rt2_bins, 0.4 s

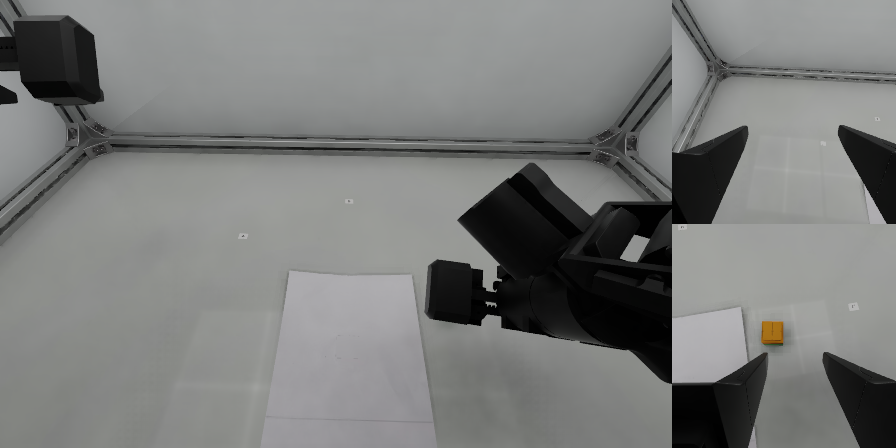R 229 -188 104, 48 -10 -87, -19 -98 1, 51. L 356 307 309, 76 4 -65, 5 -100 0, 86. Camera 42 11 439, 70 -1 -72, -1 -100 1

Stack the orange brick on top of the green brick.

0 117 121 135 128 128 128 103 128 128 128 128 128 128 0
